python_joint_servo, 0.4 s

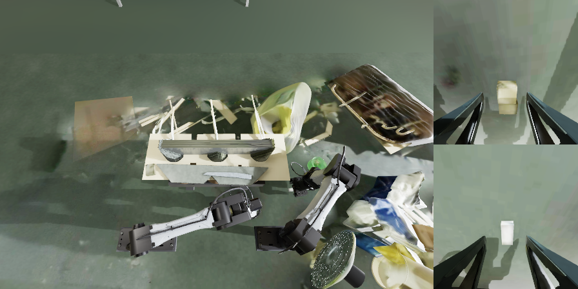R joints -45 182 91 1 -1 37, 243 -486 33, 1 1 -100, -99 -15 -1, 64. L joints -73 188 111 -13 -1 24, 117 -127 29, 2 1 -100, -99 12 -2, 70. Camera 57 -2 1138, 41 0 -91, -1 -100 0
right.servo_j([-0.778, 3.183, 1.592, 0.023, -0.017, 0.639])
right.gripper.move(0.064)
left.servo_j([-1.278, 3.279, 1.939, -0.235, -0.020, 0.411])
left.gripper.move(0.070)

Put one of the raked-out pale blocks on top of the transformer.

right.servo_j([-0.779, 3.230, 1.640, 0.018, -0.017, 0.636])
left.servo_j([-1.284, 3.332, 1.997, -0.242, -0.008, 0.407])
